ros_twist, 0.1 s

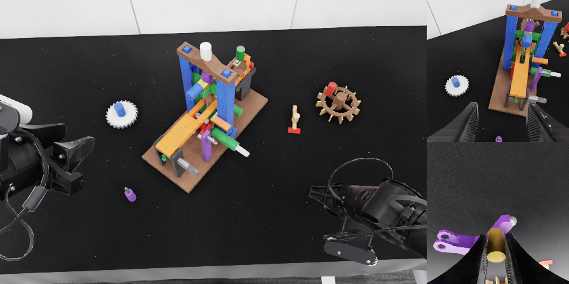R 203 -227 70, 37 -4 -93, 31 95 8, 14. L 230 185 296, 68 -39 -62, -48 -88 2, 41. Camera 2 -3 704, 47 0 -88, -4 -100 -2

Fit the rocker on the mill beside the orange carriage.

right_twist: {linear: {x: 0.008, y: 0.010, z: 0.004}, angular: {x: 0.51, y: -0.27, z: -0.37}}
right_gripper: {position: 0.000}
left_twist: {linear: {x: 0.000, y: 0.000, z: 0.000}, angular: {x: 0.00, y: 0.00, z: 0.00}}
left_gripper: {position: 0.041}
